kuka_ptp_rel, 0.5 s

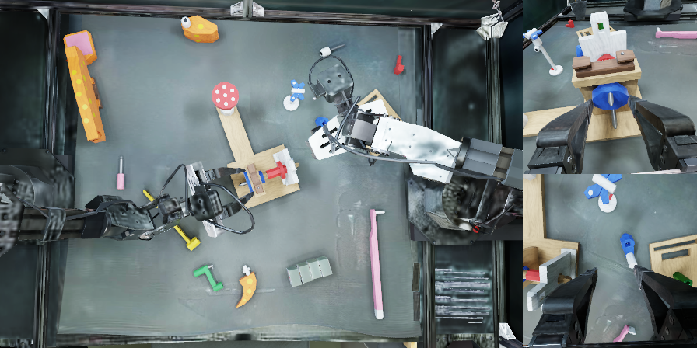R joints -20 -9 33 -10 53 48, 139 -167 123, 21 15 -97, 49 -87 -3, 44. L joints -9 18 44 -42 -48 25, 32 -1 72, 34 -87 -36, -94 -33 -10, 43. Camera 10 10 846, 5 -6 -100, 1 -100 6

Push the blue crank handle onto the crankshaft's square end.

R: PTP_REL {A1 -2.77, A2 0.05, A3 4.11, A4 0.36, A5 -5.44, A6 -11.91}
R: GRIP(44.8)
L: GRIP(0.0)
